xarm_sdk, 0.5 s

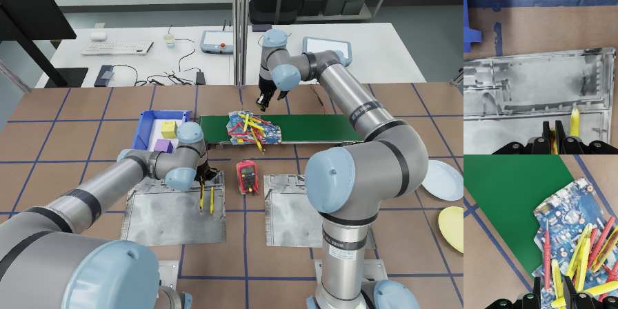R 709 -95 180, -1 0 -100, -83 55 1, 26. L 415 169 68, -9 0 -100, 0 -100 0, 10. Camera 48 39 930, 50 1 -87, -1 -100 -1
right.set_servo_cartesian([709.3, -94.6, 179.8, 179.7, -0.2, -123.7])
right.set_gripper_position(252)
left.set_servo_cartesian([414.7, 168.5, 67.7, 180.0, 5.1, 0.2])
left.set_gripper_position(93)

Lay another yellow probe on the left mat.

right.set_servo_cartesian([704.3, -102.5, 178.1, 180.0, 0.0, -124.1])
right.set_gripper_position(196)
left.set_servo_cartesian([415.1, 167.5, 53.1, 180.1, 5.1, 0.0])
left.set_gripper_position(0)
